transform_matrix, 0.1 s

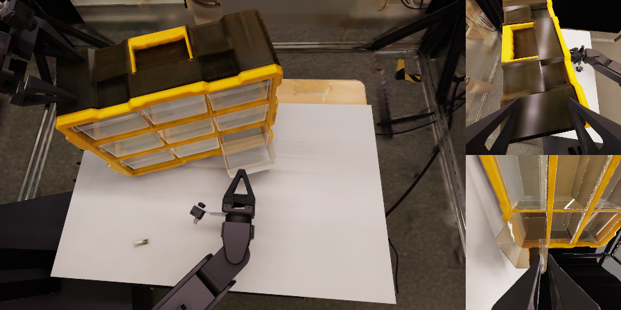R 650 97 101, 25 97 1, -1 -1 100, 12. L 397 255 331, 67 -8 -74, -11 -99 0, 80. Camera 640 -81 703, 0 36 -93, 98 -17 -7
right matrix: -0.968 -0.005 0.251 0.650 0.251 -0.007 0.968 0.097 -0.003 1.000 0.008 0.101; gripper: 0.012
left matrix: 0.736 -0.107 0.668 0.397 -0.076 -0.994 -0.076 0.255 0.673 0.005 -0.740 0.331; gripper: 0.080

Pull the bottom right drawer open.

right matrix: -0.967 -0.001 0.255 0.651 0.255 0.007 0.967 0.080 -0.003 1.000 -0.007 0.099; gripper: 0.000
left matrix: 0.757 -0.107 0.645 0.396 -0.082 -0.994 -0.069 0.255 0.649 0.000 -0.761 0.320
